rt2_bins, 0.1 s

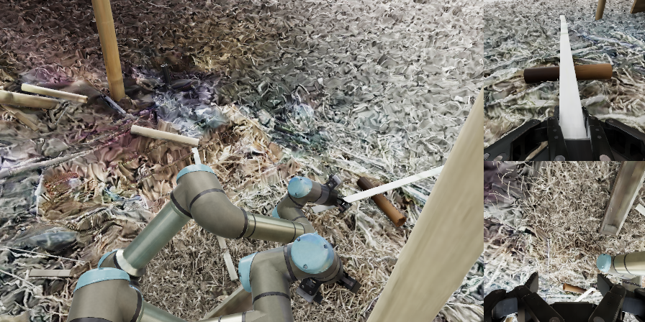R 373 -259 413, 50 -1 -86, 0 100 -1, 88. L 866 -58 114, 71 -34 -62, -43 -90 0, 33. Camera -211 -458 1352, 54 48 -69, 66 -75 0

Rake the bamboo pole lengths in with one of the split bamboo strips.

0 128 128 128 128 128 128 0 125 130 121 133 139 129 254
